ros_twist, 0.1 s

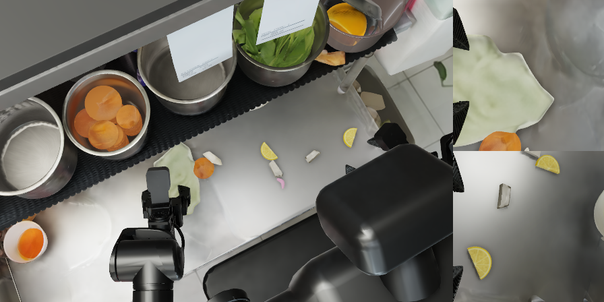R 214 -216 75, 52 19 -83, 35 -94 0, 79. L 355 235 19, 51 -17 -84, -37 -93 -3, 55. Camera 105 194 1273, 21 -11 -97, -45 -89 0

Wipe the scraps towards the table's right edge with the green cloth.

right_twist: {linear: {x: 0.000, y: 0.000, z: 0.000}, angular: {x: 0.00, y: 0.00, z: 0.00}}
right_gripper: {position: 0.080}
left_twist: {linear: {x: -0.003, y: -0.122, z: 0.000}, angular: {x: 0.00, y: 0.01, z: -0.05}}
left_gripper: {position: 0.051}
